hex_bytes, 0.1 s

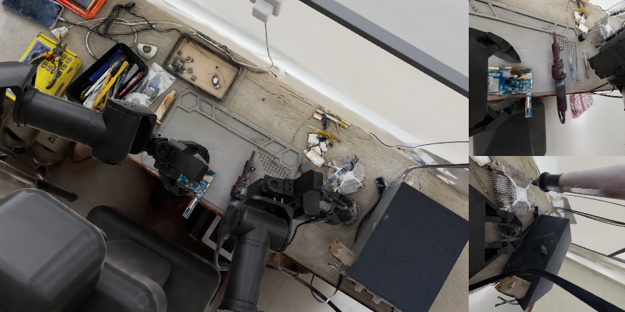R 274 1312 50, 89 41 -18, -6 -28 -96, 25. L -97 1352 140, 40 88 -25, -54 0 -84, 84. Camera 1363, 0 99 14, 100 0 0

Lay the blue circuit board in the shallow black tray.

800800800800800800B847F77F98068008008001B5
